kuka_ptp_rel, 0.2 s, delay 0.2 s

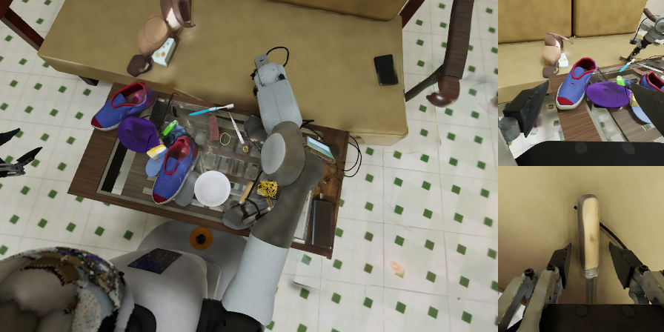R joints -138 -83 64 43 121 -38 -13, 766 -115 24, 39 12 -91, 53 -84 12, 44. L joints 123 -55 -121 -120 -67 35 55, 294 456 330, 89 -36 -29, -36 -93 4, 92. Camera 201 -183 945, 24 5 -97, 23 -97 0

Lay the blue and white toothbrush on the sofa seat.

R: PTP_REL {A1 6.85, A2 2.07, A3 -0.04, A4 7.84, A5 -4.11, A6 2.25, A7 -4.07}
R: GRIP(45.3)
